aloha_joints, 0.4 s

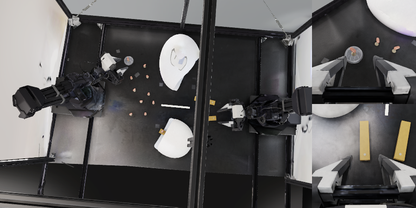R joints 6 -7 87 -1 -43 0, -35 -221 45, -12 78 -61, 99 15 0, 50. L joints 42 -37 81 -8 -7 7, 172 280 106, 55 -58 -60, -72 -69 1, 47. Camera -212 64 1488, 15 2 -99, 10 -100 -1
[0.740, -0.654, 1.422, -0.134, -0.126, 0.123, 0.79, 0.107, -0.126, 1.522, -0.019, -0.746, -0.005, 0.83]

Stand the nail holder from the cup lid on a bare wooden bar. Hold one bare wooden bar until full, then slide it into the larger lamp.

[0.792, -0.584, 1.386, -0.121, -0.129, 0.110, 0.79, 0.111, -0.135, 1.525, -0.019, -0.747, -0.008, 0.83]
